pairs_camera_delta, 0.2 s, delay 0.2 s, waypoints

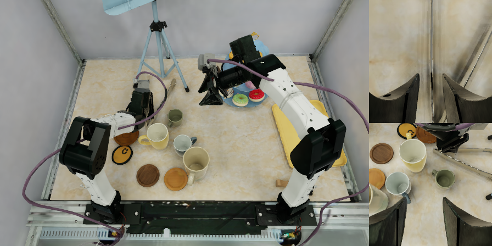R 56 -89 835, -88 26 40, -3 -87 50, 46. L -167 -54 1092, -1 -34 94, 100 -3 0, 30. Camera 950, -4 -49 -87

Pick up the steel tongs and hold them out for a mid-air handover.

R: position x=-1 y=+0 z=+4 rotation rx=-0.2 ry=-0.1 rz=-0.1 grip=-1 | L: position x=+0 y=+2 z=+8 rotation rx=+1.0 ry=+1.1 rz=-0.8 grip=-1
